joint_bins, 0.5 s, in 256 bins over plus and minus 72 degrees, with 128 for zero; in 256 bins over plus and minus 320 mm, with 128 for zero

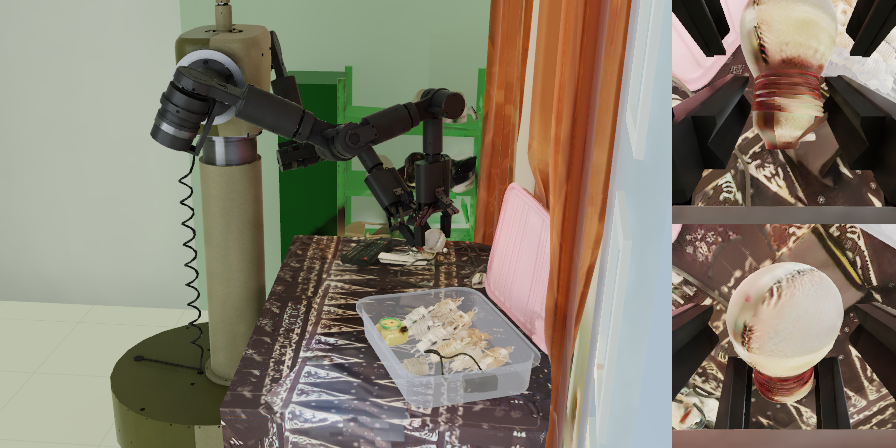R joints -26 104 61 -42 17 104 74, 569 -112 160, 4 -4 -100, -70 -71 0, 75. L joints -106 -104 159 -92 12 66 -29, 542 -85 155, 54 -54 -64, -70 -71 1, 45. Torso joints 48. Base. Camera 489 -1931 864, -8 94 -34, 100 8 0

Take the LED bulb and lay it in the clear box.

128 128 128 129 127 128 128 187 128 128 128 128 128 128 128 112 128 128 128 128
